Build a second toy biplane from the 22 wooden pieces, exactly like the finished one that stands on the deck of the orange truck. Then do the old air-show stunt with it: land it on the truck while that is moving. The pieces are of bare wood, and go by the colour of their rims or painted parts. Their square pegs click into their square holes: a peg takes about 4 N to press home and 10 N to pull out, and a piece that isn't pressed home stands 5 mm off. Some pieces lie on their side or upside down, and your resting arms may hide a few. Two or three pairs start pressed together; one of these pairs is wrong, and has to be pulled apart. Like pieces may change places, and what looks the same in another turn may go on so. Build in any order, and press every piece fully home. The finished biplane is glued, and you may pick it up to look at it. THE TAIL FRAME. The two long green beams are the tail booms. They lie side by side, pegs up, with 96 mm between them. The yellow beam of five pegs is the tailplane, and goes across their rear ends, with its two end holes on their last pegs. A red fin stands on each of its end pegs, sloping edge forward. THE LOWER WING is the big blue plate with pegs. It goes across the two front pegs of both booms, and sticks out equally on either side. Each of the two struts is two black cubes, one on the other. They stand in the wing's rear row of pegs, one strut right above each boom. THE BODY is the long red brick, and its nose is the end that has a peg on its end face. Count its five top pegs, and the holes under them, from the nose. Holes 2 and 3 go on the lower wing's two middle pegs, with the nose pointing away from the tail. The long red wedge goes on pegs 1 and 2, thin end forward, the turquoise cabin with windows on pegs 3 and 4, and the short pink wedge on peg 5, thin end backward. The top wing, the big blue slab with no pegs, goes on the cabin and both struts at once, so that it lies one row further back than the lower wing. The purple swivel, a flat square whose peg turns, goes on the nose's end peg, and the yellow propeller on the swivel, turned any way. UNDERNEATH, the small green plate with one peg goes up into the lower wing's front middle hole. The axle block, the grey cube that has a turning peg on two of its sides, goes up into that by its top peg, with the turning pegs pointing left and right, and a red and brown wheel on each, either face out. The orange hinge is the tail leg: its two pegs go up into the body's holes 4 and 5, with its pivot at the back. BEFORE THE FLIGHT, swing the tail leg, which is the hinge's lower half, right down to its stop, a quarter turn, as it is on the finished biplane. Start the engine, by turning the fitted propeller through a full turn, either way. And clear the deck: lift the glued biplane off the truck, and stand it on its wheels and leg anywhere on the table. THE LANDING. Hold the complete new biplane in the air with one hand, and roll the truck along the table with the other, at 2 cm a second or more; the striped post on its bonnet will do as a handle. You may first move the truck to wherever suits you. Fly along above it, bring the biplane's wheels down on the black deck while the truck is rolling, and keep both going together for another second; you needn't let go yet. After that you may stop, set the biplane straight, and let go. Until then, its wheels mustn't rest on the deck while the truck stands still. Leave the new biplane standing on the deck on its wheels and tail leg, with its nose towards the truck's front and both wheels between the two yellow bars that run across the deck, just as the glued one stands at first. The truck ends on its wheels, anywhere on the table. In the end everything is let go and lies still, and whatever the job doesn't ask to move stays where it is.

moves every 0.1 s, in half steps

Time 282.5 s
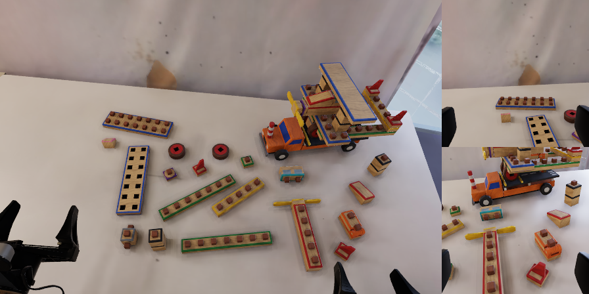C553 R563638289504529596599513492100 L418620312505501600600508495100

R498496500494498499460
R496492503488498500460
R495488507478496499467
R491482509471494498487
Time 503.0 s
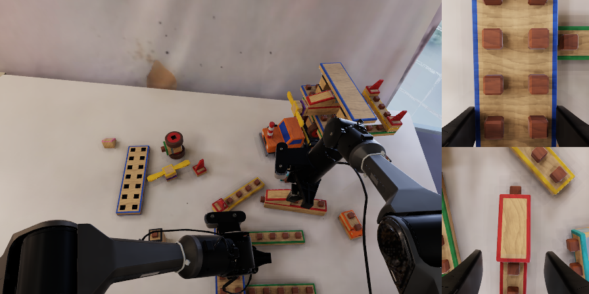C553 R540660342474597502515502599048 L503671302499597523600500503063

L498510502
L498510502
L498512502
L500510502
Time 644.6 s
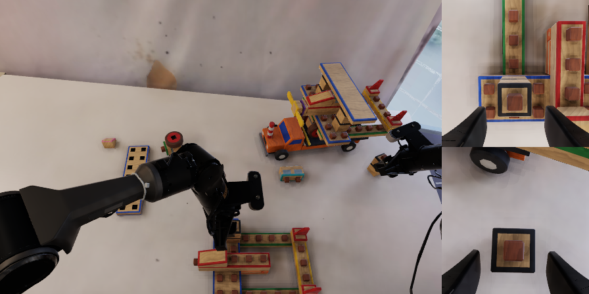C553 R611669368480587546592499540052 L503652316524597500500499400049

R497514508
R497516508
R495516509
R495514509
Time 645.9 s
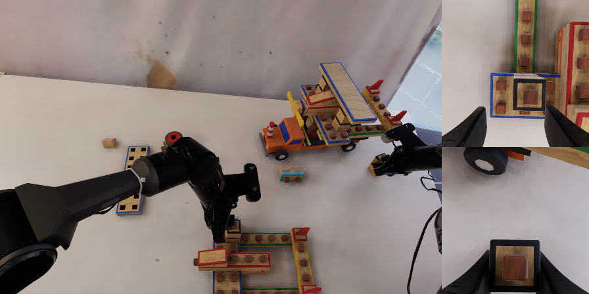C553 R611672370481587546592499540031 L501650321526597502505501400049

R499480496500500500470 L486464558507484491500
R499460496498500500470 L482464559507484491500
R486444474494500503490 L481470553507486493500
R475432453492498503490 L484474543507488493500
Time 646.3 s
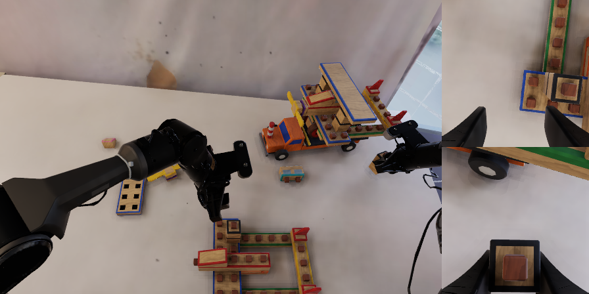C553 R610667368480587546592501538031 L499645331530595509513505401049

R475444453492498501490 L490482528503492495500
R470462444490496503490 L496490515
R462474432488496504490 L501494508
R455478421487496506490
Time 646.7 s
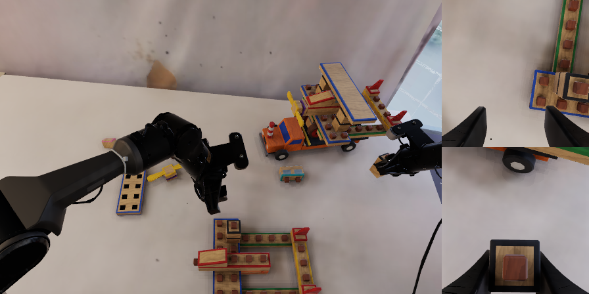C553 R604660360478588542592505538030 L498643333531594511515506401049

R444472431490494503490
R433470440494490501490
R428470449498486500490
R424470458500484498490
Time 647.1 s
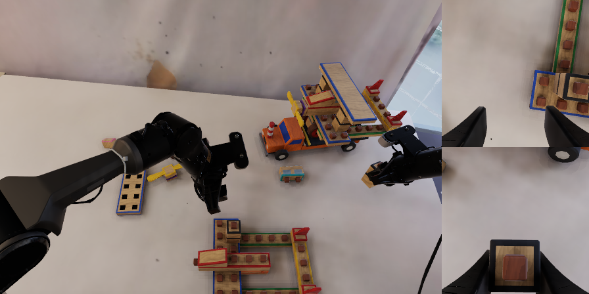C553 R594656350475589538590508542030 L498643333531594511515506401049

R422470464502482498490
R421468468504482497490
R419468469506480497490
R419470469508478497490
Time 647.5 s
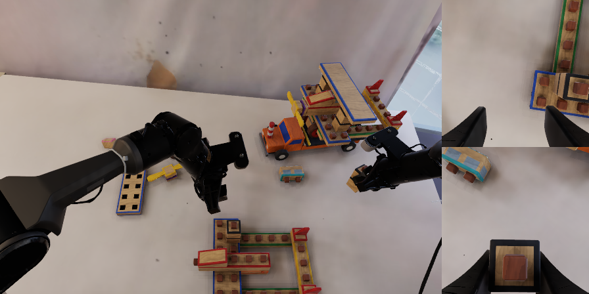C553 R580651345472589536586507550031 L498643333531594511515506401049

R419470471508478497490
R419472469508478499490
R419472469508478499490
R421472466508476499490
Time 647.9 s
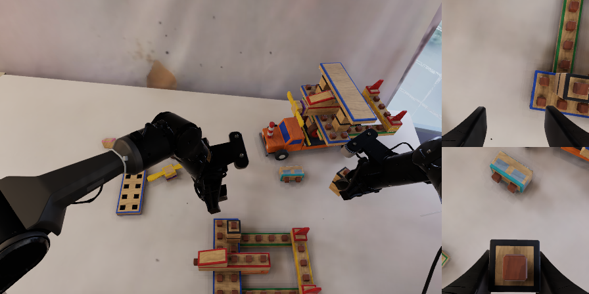C553 R567647340468588536580504560031 L498643333531594511516506401049

R420474462510476497490
R422476460510476497490
R422476460510476497490
R424478458510474499490
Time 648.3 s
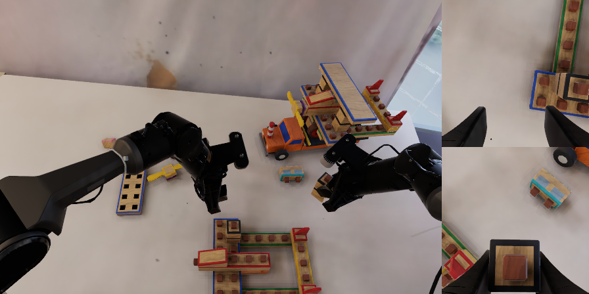C553 R556643334465587535572501569031 L498643333531594511516506401049

R425478454512474498490
R425478452512474498490
R426480450512474498490
R428482447512474500490
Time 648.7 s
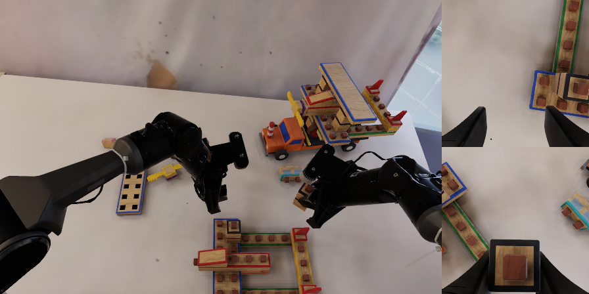C553 R541639326460585535561496579031 L498643333531594511516506401049

R432482445512474500490
R433484440512472500490
R435486438512472500490
R437488438512472500490
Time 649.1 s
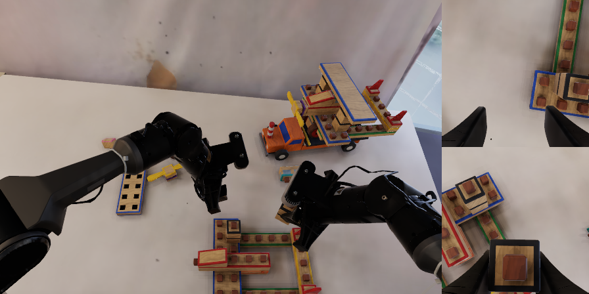C553 R530637316455583533548491587031 L498643333531594511516506401049

R440490433512472500490
R444492431512472500490
R446494429512470502490
R450498426510470503490
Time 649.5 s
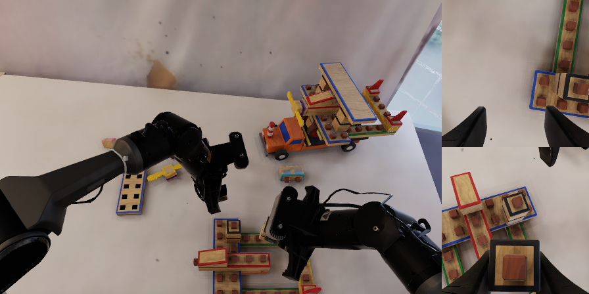C553 R521636304449581530534487593031 L498643333531594511516506401049

R453500424510470503490
R455504421510470503490
R459510421508468501490
R461516423506468501490
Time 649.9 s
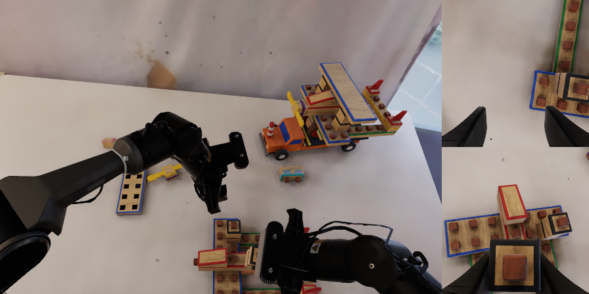C553 R513637291444579524518483597031 L498643333531594511516506401049

R463518424504468499490
R464540446491472495490
R466558470480478489490
R476552489483486490490
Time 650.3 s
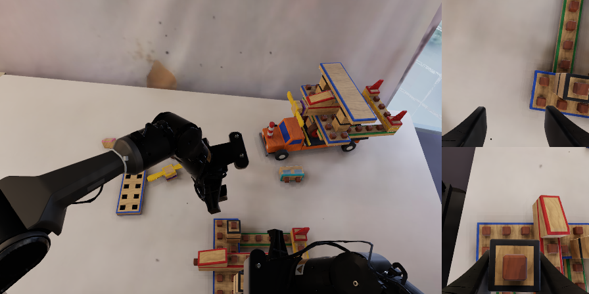C553 R508643283443582512503488599031 L498643333531594511516506401049

R482552504485492490490
R488546514487496492490
R488544516487498492490
R488538516489498493490
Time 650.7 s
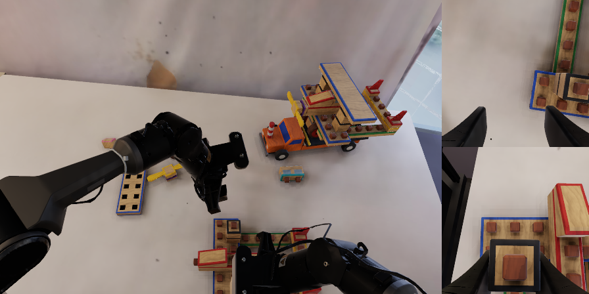C553 R506651283447585503502497600031 L498643333531594511516506401049

R491532511493498495490
R495526509
R497522505
R496520503
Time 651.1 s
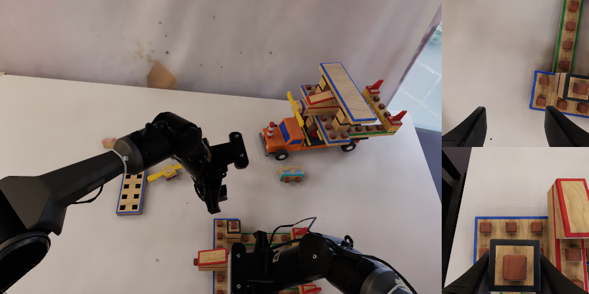C553 R505655285449586501502500600031 L498643333531594511516506401049

R500522500
R500524498
R501524496498498498490
R501518496
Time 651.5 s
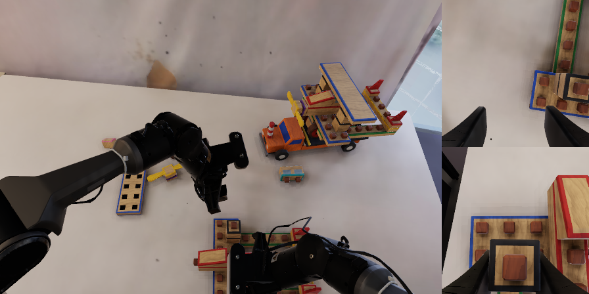C553 R505658286449586502502499600031 L498643333531594511516506401049

R501512496
R501508496
R501508496
R501508496
R501508496
